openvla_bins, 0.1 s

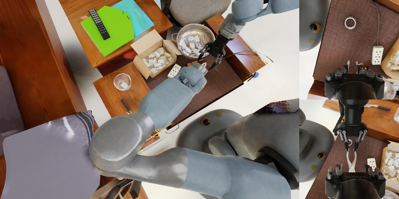R 263 -165 796, -24 53 81, -79 -59 15, 61. L 220 -92 851, 26 -8 96, -79 -59 16, 25. Camera 959, 0 -24 -97

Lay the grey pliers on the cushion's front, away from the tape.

128 129 129 128 128 128 148 128 128 128 128 128 128 0
